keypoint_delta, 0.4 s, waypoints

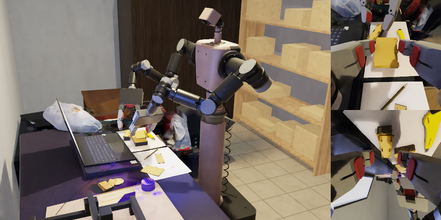R -227 798 1867, -6 71 -70, 100 -2 -9, 76. L -146 784 1782, -27 70 66, 93 3 36, 69. Camera 859, 0 34 94, 100 0 0

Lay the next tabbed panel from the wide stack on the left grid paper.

R500500500504500499495500500 L594503373439500494472500453
